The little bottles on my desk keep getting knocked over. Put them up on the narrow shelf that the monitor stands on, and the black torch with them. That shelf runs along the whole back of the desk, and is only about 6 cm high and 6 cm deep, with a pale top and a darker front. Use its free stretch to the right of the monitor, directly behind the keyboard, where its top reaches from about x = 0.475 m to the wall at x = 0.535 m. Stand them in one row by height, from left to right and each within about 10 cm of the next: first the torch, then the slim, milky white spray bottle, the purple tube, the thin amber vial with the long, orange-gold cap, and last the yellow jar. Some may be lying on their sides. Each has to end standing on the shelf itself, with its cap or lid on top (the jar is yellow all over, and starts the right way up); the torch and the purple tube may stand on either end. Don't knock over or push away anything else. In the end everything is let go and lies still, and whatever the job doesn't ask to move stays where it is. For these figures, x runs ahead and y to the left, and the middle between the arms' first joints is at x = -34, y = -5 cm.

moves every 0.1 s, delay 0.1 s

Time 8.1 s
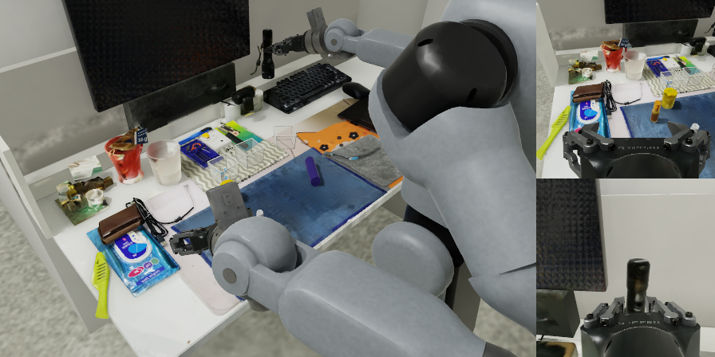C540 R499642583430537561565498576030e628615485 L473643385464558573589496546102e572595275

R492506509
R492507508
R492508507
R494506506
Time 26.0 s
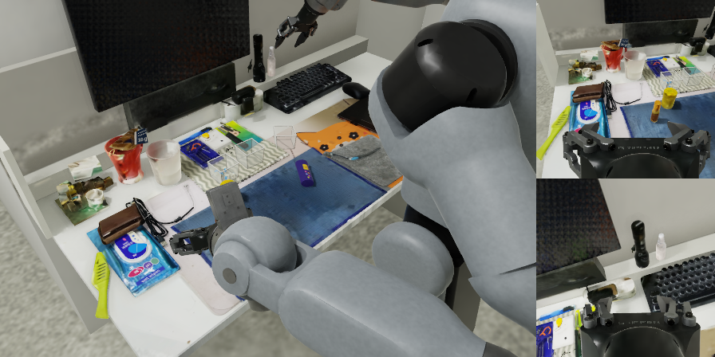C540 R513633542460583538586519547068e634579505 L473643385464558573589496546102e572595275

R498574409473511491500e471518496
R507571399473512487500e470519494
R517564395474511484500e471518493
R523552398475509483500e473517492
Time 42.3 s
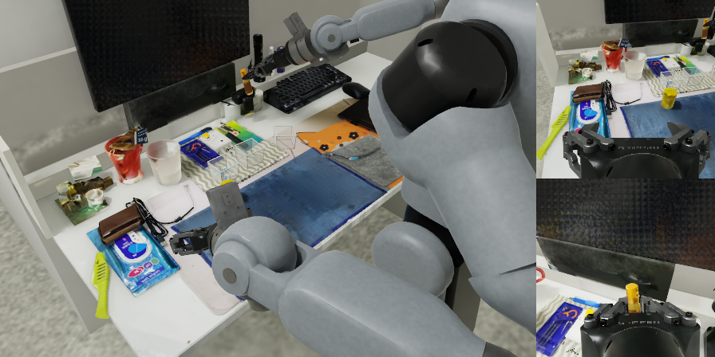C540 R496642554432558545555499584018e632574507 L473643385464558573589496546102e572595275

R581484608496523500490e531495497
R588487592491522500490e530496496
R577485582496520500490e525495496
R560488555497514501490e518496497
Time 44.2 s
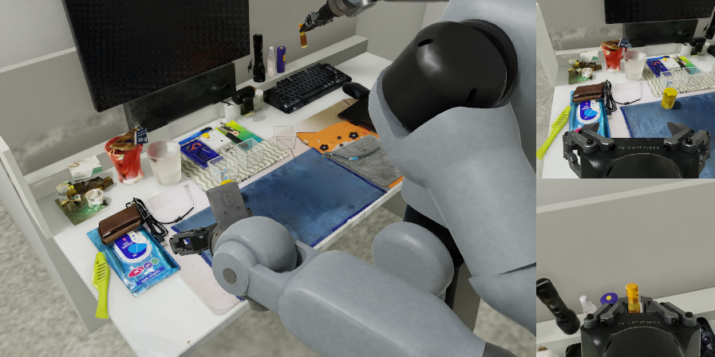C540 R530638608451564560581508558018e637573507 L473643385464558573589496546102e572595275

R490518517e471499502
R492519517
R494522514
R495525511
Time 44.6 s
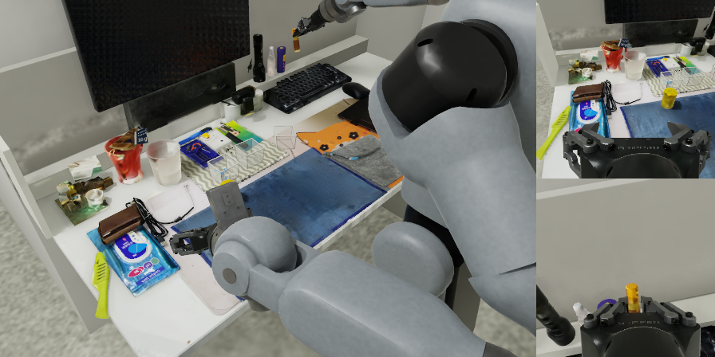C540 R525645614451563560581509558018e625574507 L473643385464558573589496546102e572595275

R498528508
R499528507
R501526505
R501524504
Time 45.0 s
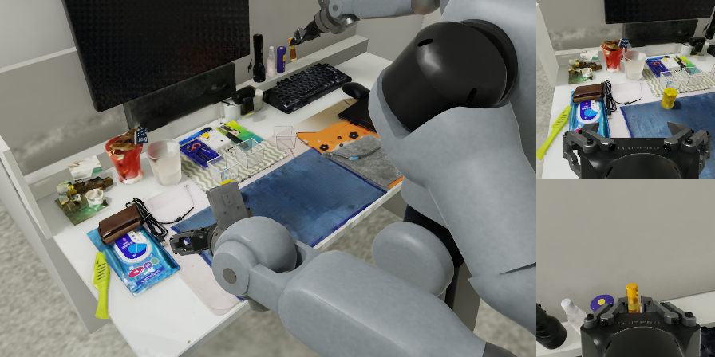C540 R524655616451564560581509557018e617578505 L473643385464558573589496546102e572595275

R502518503
R503514502
R502508501
R501507500
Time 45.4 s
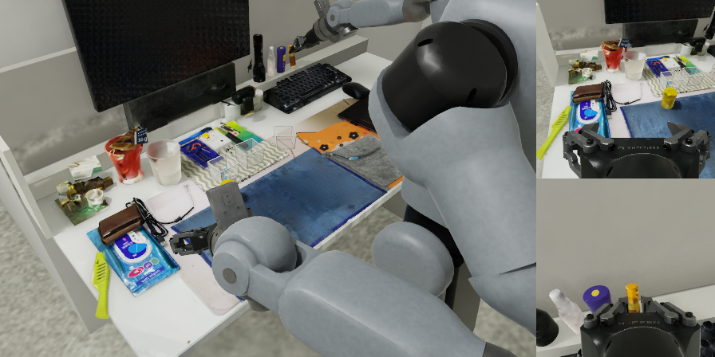C540 R524660617451563560582508557018e612581504 L473643385464558573589496546102e572595275

R501505499500500499514
R502505499500500499513
R502505498500500499511
R501502499
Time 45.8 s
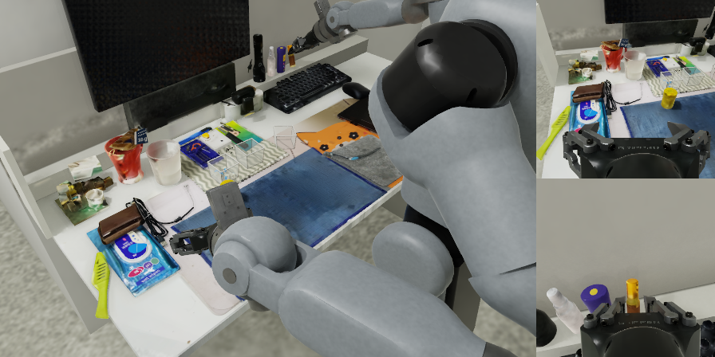C540 R524661617452564560582508557030e612582504 L473643385464558573589496546102e572595275

hold
hold
hold
R505494495
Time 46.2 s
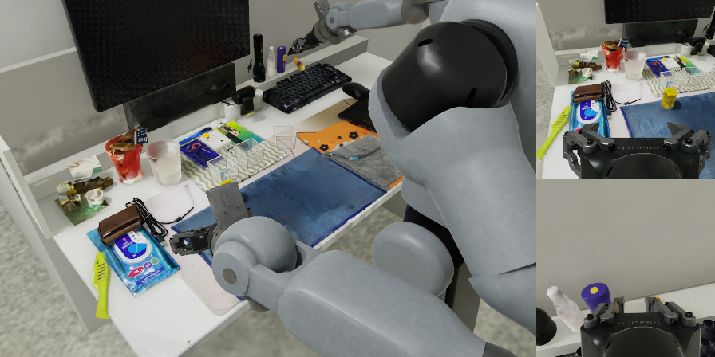C540 R524661617452564560582508557030e614581504 L473643385464558573589496546102e572595275

R508488490
R512475482500499500540
R512465475500499501540
R510462475500498502534
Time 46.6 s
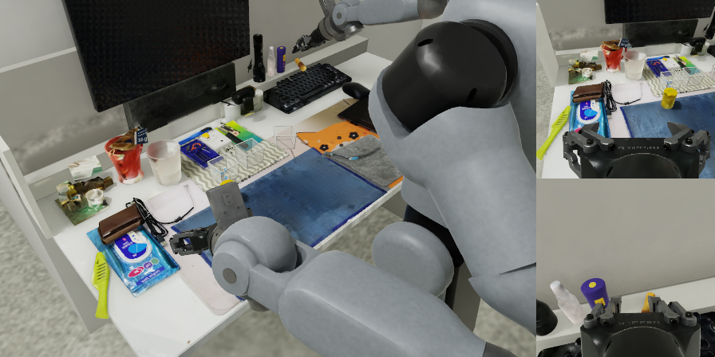C540 R531654612454564561583506556059e627578506 L473643385464558573589496546102e572595275

R507466477500498501515
R502479487500499501505e519486501
R497490494e505492501
R498499498
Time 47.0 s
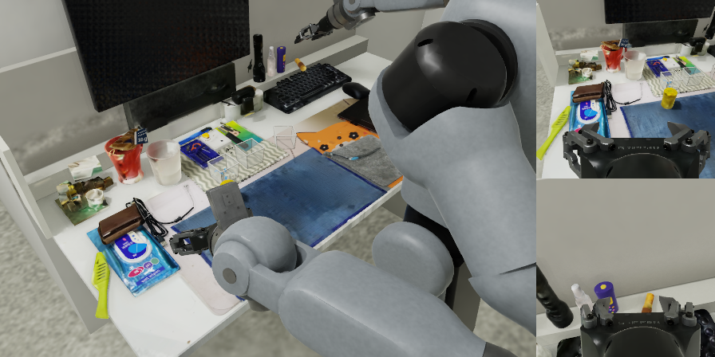C540 R532645606452563561582508557073e638573507 L473643385464558573589496546102e572595275

hold
hold
hold
R502509501500503499472
R504518501500507498472
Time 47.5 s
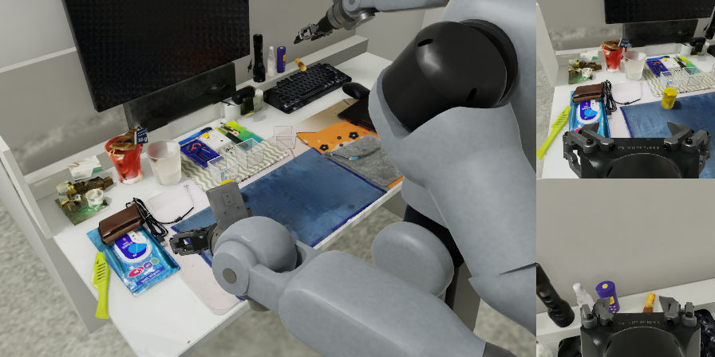C540 R533646607453563562583507556067e637573507 L473643385464558573589496546102e572595275

R502527499500509498479
R501527499501510498495
R501527501501512498500
R500527503501512498500
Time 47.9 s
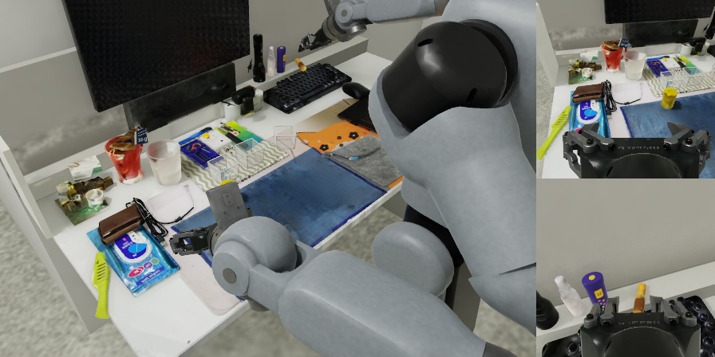C540 R535657608467564570591503541046e630579506 L473643385464558573589496546102e572595275

R498526505500511498500
R500526509500510498500
R498523513501506499500
R498523515
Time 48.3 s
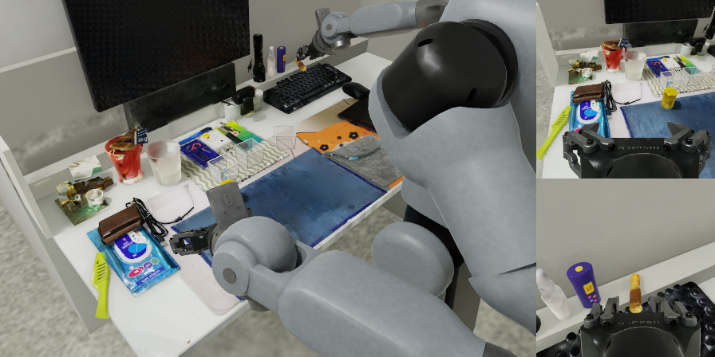C540 R533667612475564573595501531046e619584504 L473643385464558573589496546102e572595275

R500519514
R501515513
R500510510
R500508507
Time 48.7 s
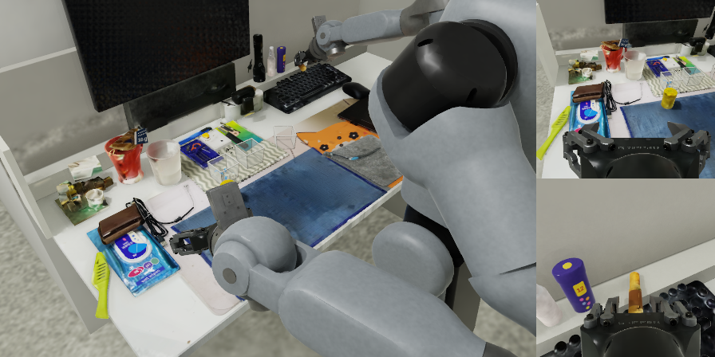C540 R533672616476564573595501531046e611587502 L473643385464558573589496546102e572595275

R501505503499500499460
R501503500499500499460
R499501500500500500464
R498500500500500500480
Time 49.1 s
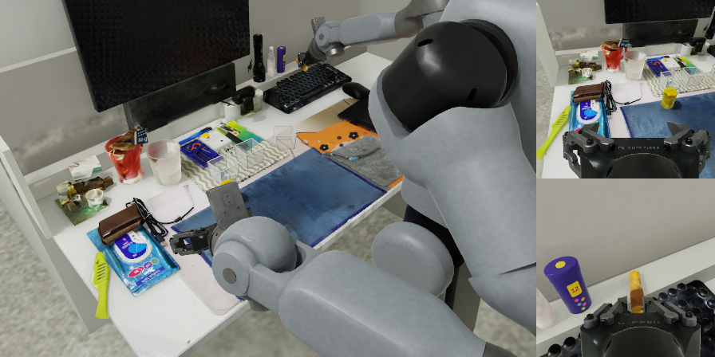C540 R534673617476564573595501530021e609588501 L473643385464558573589496546102e572595275

R498500499500500500480
R499500499500500500480
R500493497
R501486495
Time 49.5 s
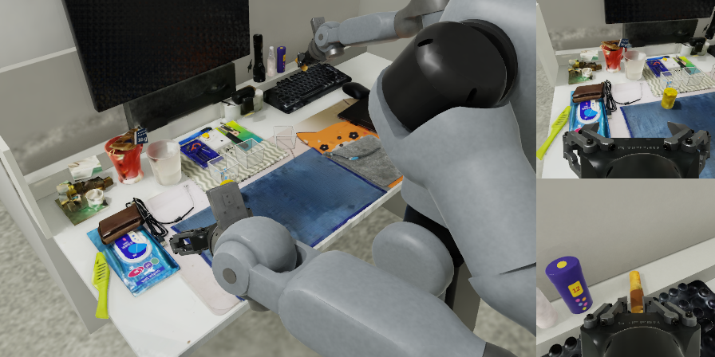C540 R534672616477564573595500530021e613586502 L473643385464558573589496546102e572595275

R501472488501499500490
R500464479
R497459469502496500490
R495458462504494499490
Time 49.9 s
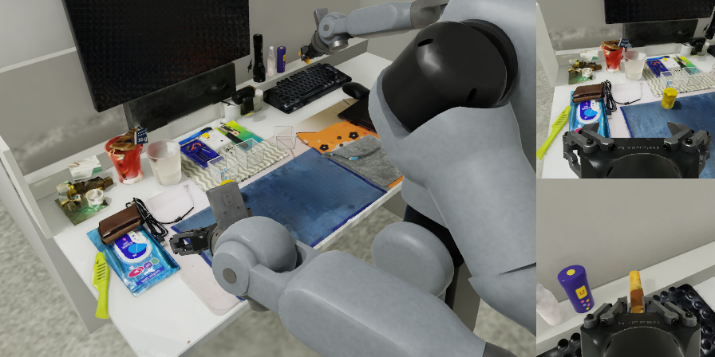C540 R536660610477563574595498531021e624582505 L473643385464558573589496546102e572595275

R496460458505493499490
R497462456504494499490
R499464455504494498490
R497463454505494498490
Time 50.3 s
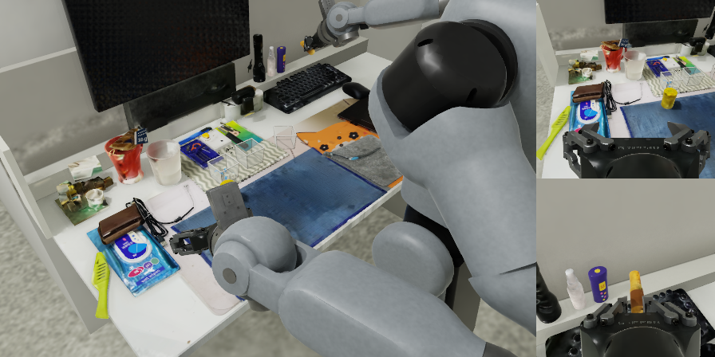C540 R536644591474559577592492538021e640575506 L473643385464558573589496546102e572595275

R499465454505494498490
R498466454504494498490
R499470461503495498490
R499473465503495499490
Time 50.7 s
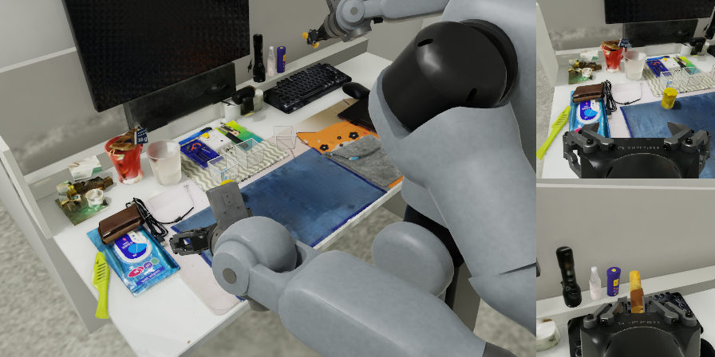C540 R536633577471556578589487543021e647572505 L473643385464558573589496546102e572595275

R500485480502497500490
R500494493
hold
hold
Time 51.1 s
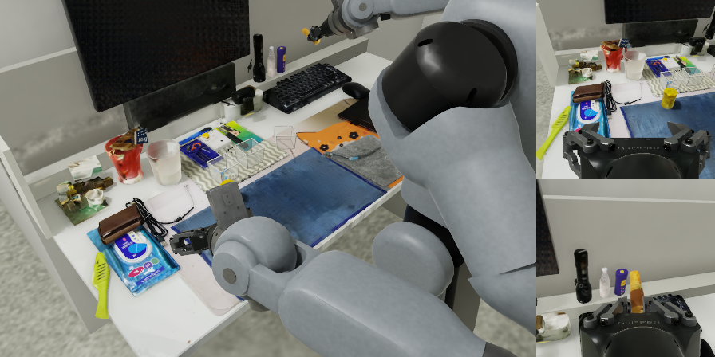C540 R536629572469554578588486545021e649571504 L473643385464558573589496546102e572595275

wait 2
R498508492e498504500
R494529469501498500490e495515498
R488558432501495500490e491530495
R488580393498493502490e489543491
R492586363492492506490e490551485
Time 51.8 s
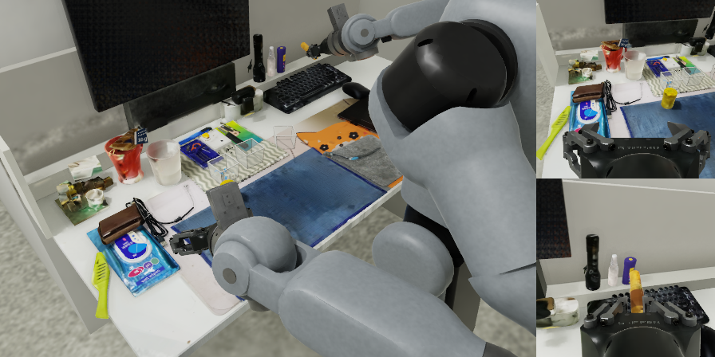C540 R533649544463551578587489548021e647581502 L473643385464558573589496546102e572595275

R498554407493494504490e496533489
R505546401490495506490e498534485
R513538384487499512490e500542478
R511538400486497506490e499533482
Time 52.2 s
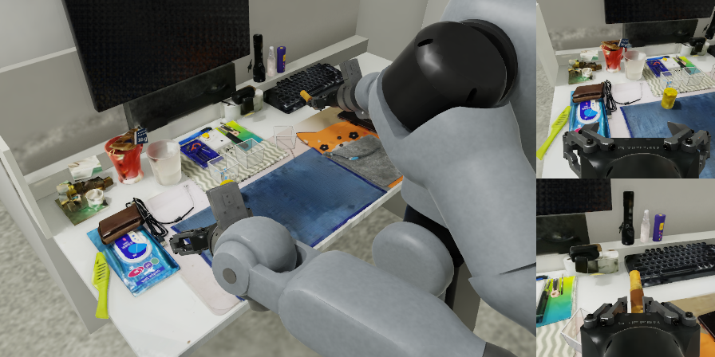C540 R534665507454554570585504552021e646594497 L473643385464558573589496546102e572595275

R514524415486499506490e501528482
R516512423487503508490e502528481
R516516423486500505490e501525482
R506506466493500502490e501511492
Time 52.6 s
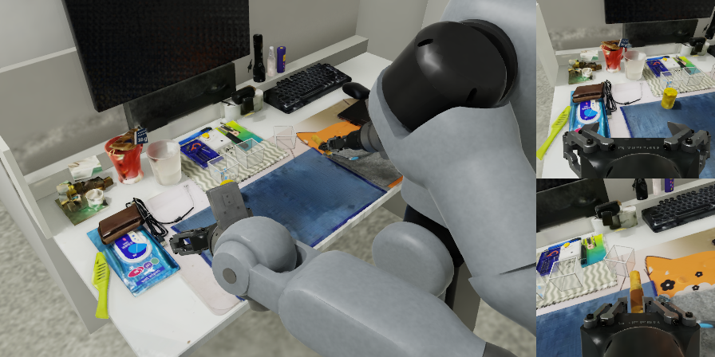C540 R540671477449562561584521550021e646604491 L473643385464558573589496546102e572595275

R501502493
hold
hold
hold
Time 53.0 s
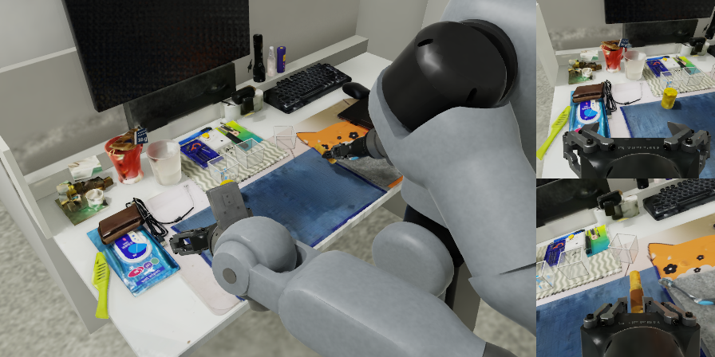C540 R541672476450563560585521549021e646607489 L473643385464558573589496546102e572595275

R499511499
R500522499
R501528500
R502528500e509515484
R501522500e511515483
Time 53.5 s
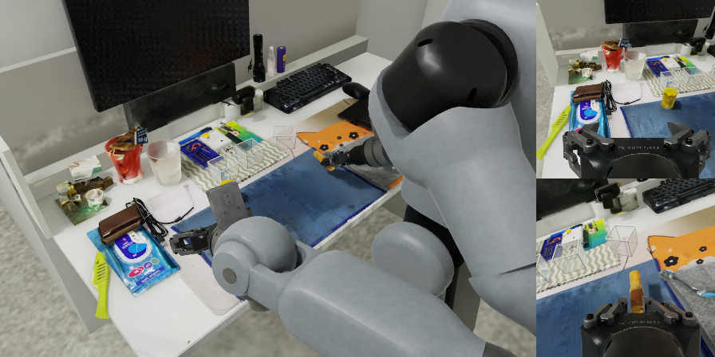C540 R540682475449562559584522549021e647610486 L473643385464558573589496546102e572595275

R503518500
R500510501
R500506501
R500503500501500500514e506505493
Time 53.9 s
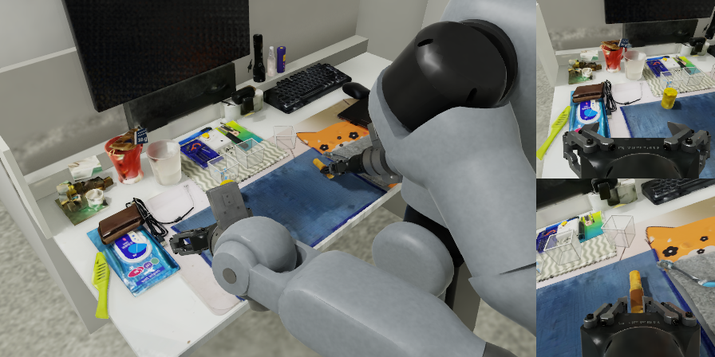C540 R540685476450562560584521549021e649613483 L473643385464558573589496546102e572595275

R500502499500500500513e506505493
R501502499499500500512
hold
hold
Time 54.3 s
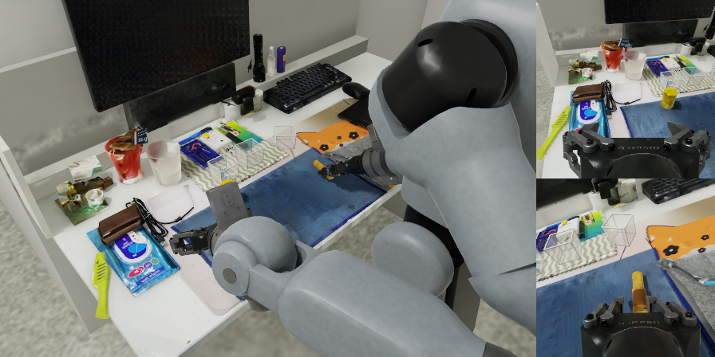C540 R540686475449562559584521549033e650613482 L473643385464558573589496546102e572595275

hold
hold
R502491499
R503481497
R501478499495499498508
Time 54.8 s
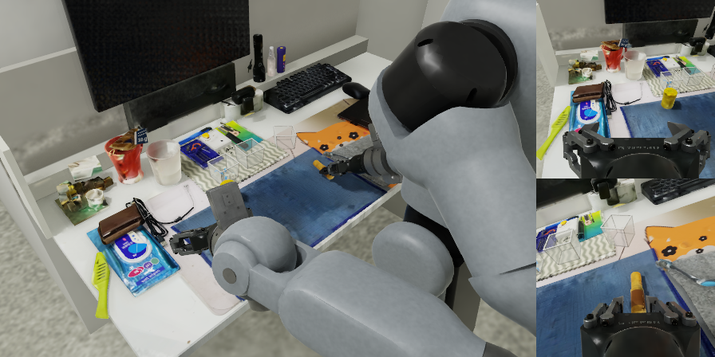C540 R542682474450565558585521549034e652611483 L473643385464558573589496546102e572595275

R499480502490498494508e508487509
R496482507488498493506e506484512
R494485507487498493500
R494488509487497492500
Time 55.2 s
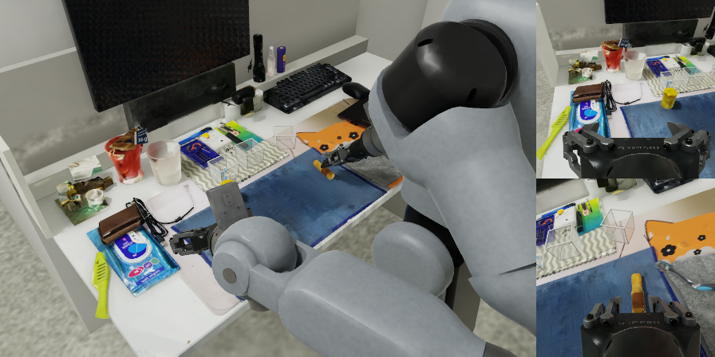C540 R542679474457578545585520548040e653607487 L473643385464558573589496546102e572595275

R493488511487497492500
R493489512487498492500
R494491513487498491500
R494493515487498491500
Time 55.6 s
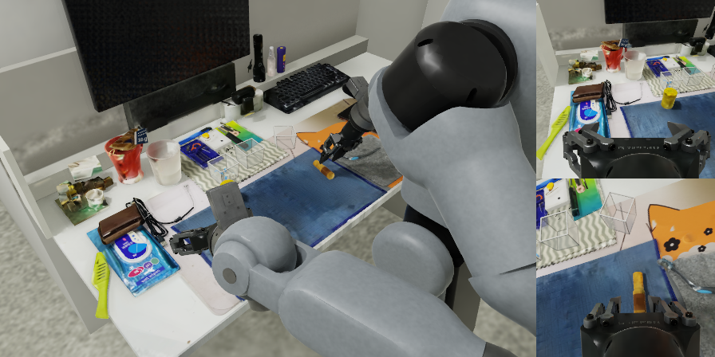C540 R541676476468593521586518549040e650599493 L473643385464558573589496546102e572595275

R494494516487498491500
R494494515487499491500e482481516
R493494514487499491500e478480517
R494496514488498491500
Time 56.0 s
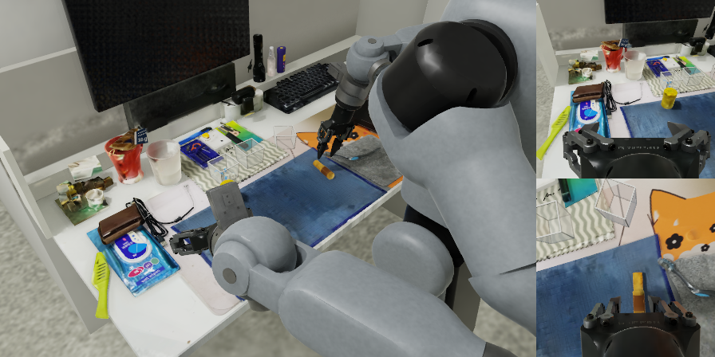C540 R540675478479598502586517548040e645595497 L473643385464558573589496546102e572595275

R496498512489498492500
R496498510492499494500
R496498510492499494500e481485510
R496498508490498493500e478482511
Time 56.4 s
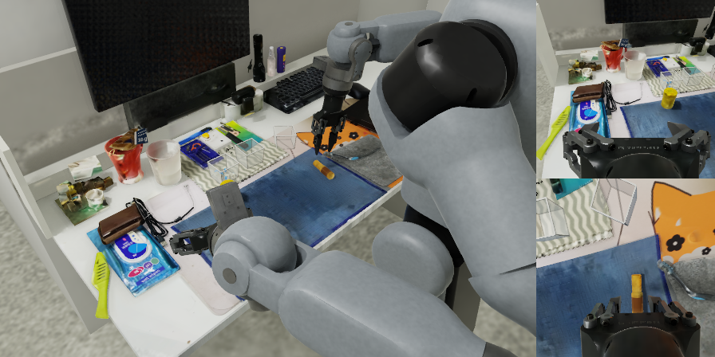C540 R539674480491598484586516548040e637591501 L473643385464558573589496546102e572595275

R497499512492499493500
R498500508497500496500
R499501504
R501501500
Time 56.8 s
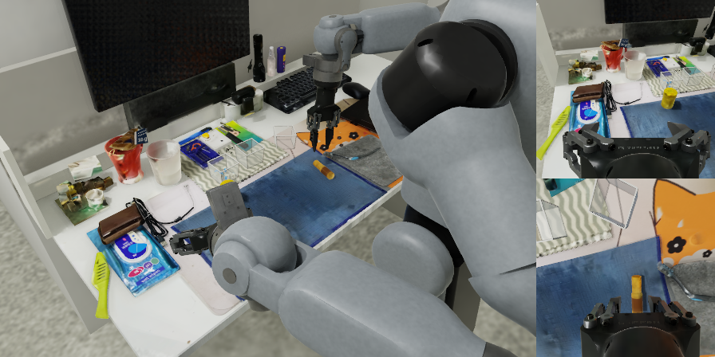C540 R538674483495598479587515548040e633588502 L473643385464558573589496546102e572595275

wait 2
R501510501
R502518501501499501500
R503525498501498501500
R503526496e497500500
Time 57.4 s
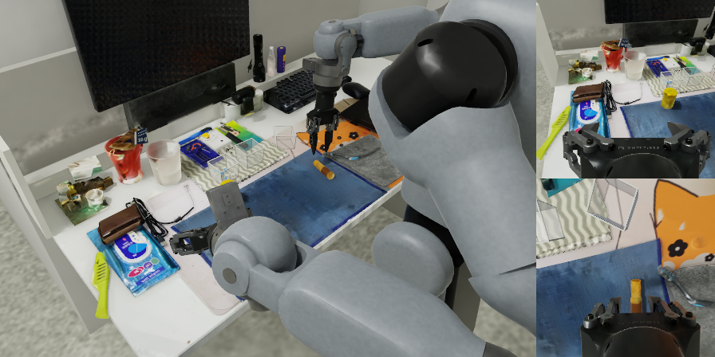C540 R538679483494598481586515550040e633589502 L473643385464558573589496546102e572595275

R502522496e494497502
R501517498
R500511499
R500509497
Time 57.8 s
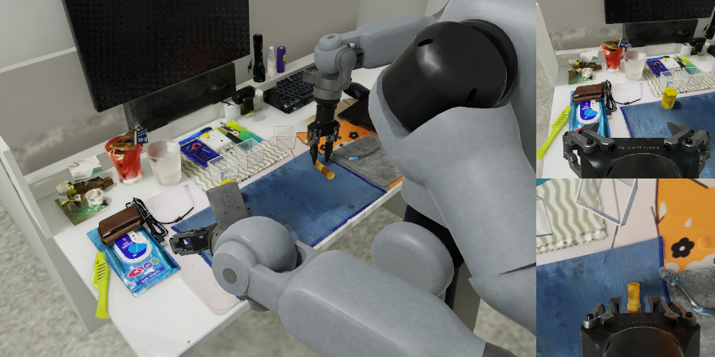C540 R538686482494598481585515550040e632589502 L473643385464558573589496546102e572595275

R500505498500500500460
R500502499500500500460
R499501500500500500470
R499501499500500500483
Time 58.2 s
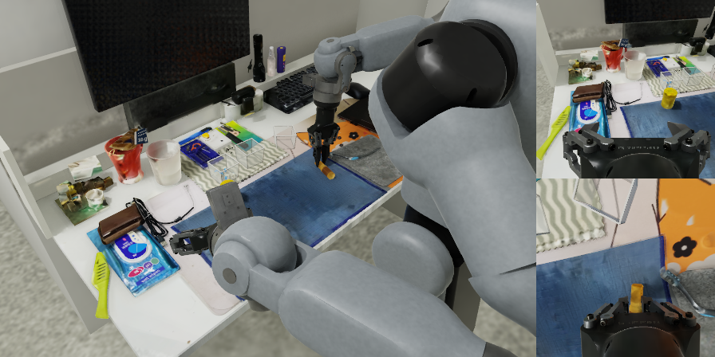C540 R539687482495598481585515550018e632590502 L473643385464558573589496546102e572595275

R500501499500500500483
R500501500500500500483
R500493501
R501485501
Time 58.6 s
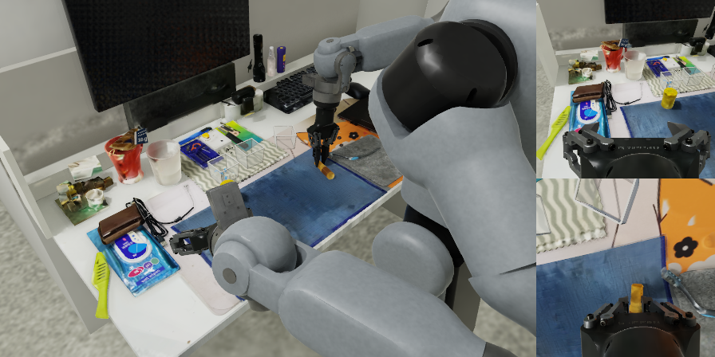C540 R539687481495598480585515550018e632589502 L473643385464558573589496546102e572595275

R499470512503500502490
R496459521506500503490e509473510
R494454534510501506490e513469510
R495457541513500508490
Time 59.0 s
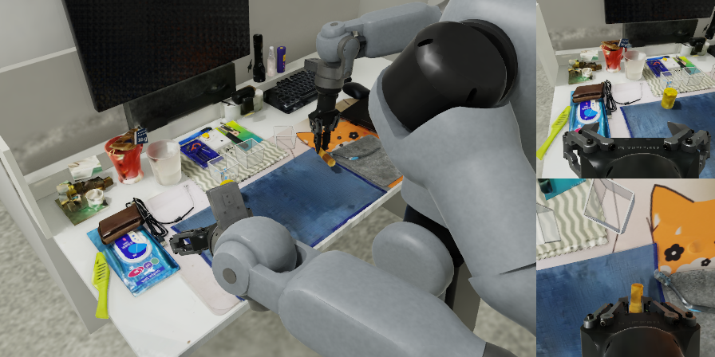C540 R538671491490599491585514551018e636581504 L473643385464558573589496546102e572595275

R497462544514500508490
R494462543514500508490
R493462545514501508490
R494463546514501509490e517478502
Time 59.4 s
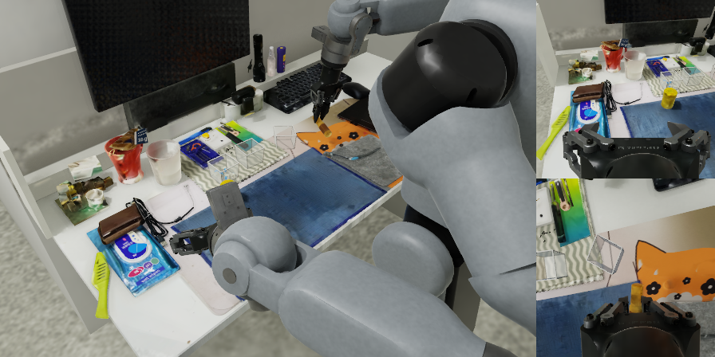C540 R536657510479597511584512553018e643574505 L473643385464558573589496546102e572595275

R495468541512501508490e516479501
R498473536510500506490
R499485519506500503490
R500494506
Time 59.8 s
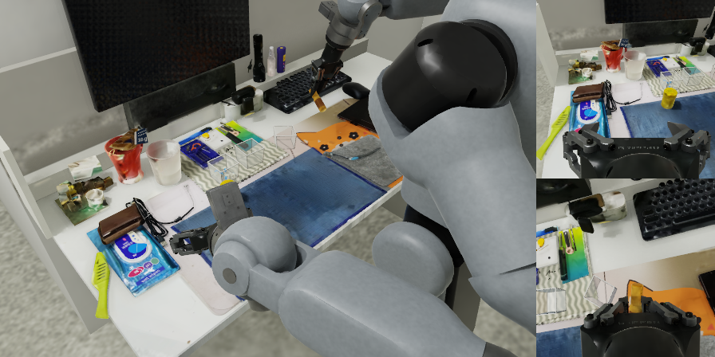C540 R535650521473594522583511554018e647569506 L473643385464558573589496546102e572595275

R499498499
R499498500
R499498500
R499498500
R499498500
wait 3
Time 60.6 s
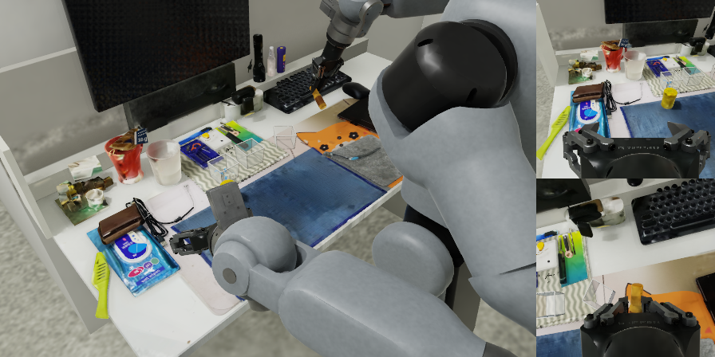C540 R535649521473594522583511554018e647569506 L473643385464558573589496546102e572595275

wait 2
R499502505500501501490e500500500
R496507521503505503490e499502500
R495514545507511505490e497504500
R496521565511515507490e495506500
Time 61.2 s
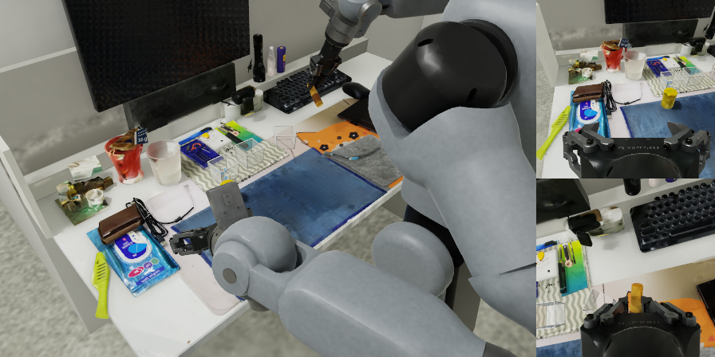C540 R532650530470591529586513549018e646570506 L473643385464558573589496546102e572595275

R499521584516516509490e494507500
R504518596521515510490e494509500
R509511603525512510490e493510499
R512502600529507510490e493510499
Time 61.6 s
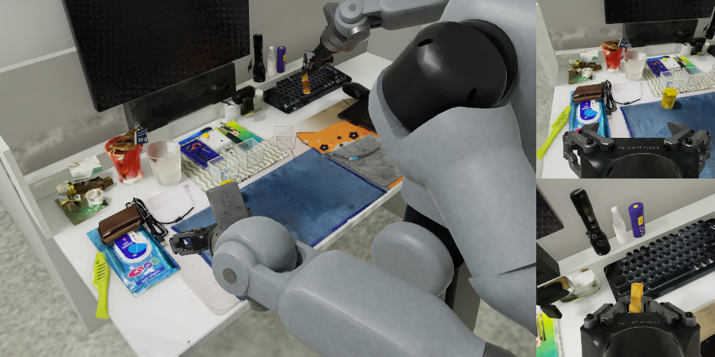C540 R531653567464571560592515536018e644572506 L473643385464558573589496546102e572595275

R513492593531502508490e493510499
R512486576531497505490e493511499
R508480558531493503490e493510499
R505482539528490501490e494509499
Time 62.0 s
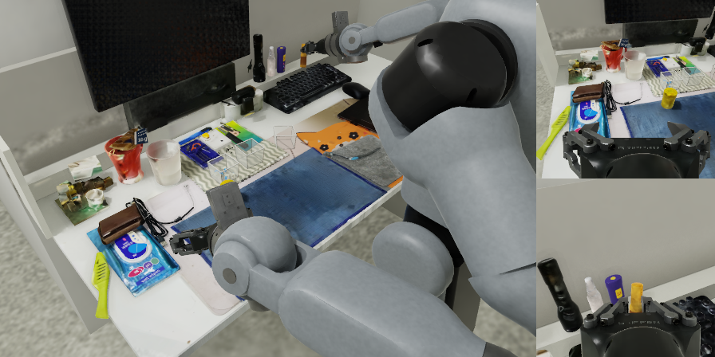C540 R532643600453528584588505548018e641577505 L473643385464558573589496546102e572595275

R501487523522488499490e496508499
R500492512516490498490e497506499
R502497506510494498490e498504499
R502502502504498498490e499502500
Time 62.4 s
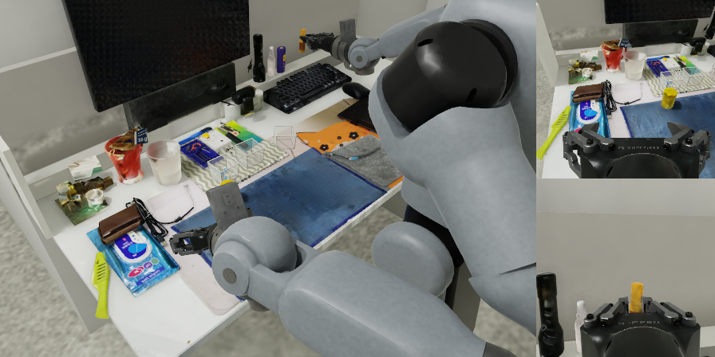C540 R532639604443512582582494558018e640578505 L473643385464558573589496546102e572595275

R502503501
R501502500
R501502500
R501502500
